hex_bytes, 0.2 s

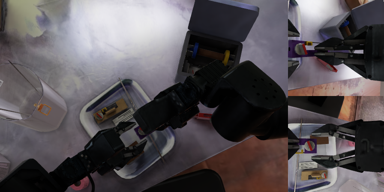R 30 817 99, -40 88 -26, -54 0 84, 4. L -21 839 70, 67 59 44, 55 1 -84, 41. Camera 1006, 0 98 19, 100 0 0

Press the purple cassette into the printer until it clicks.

7A88107CD7EC7FE82DFFF7D380879981883E7FD9A9
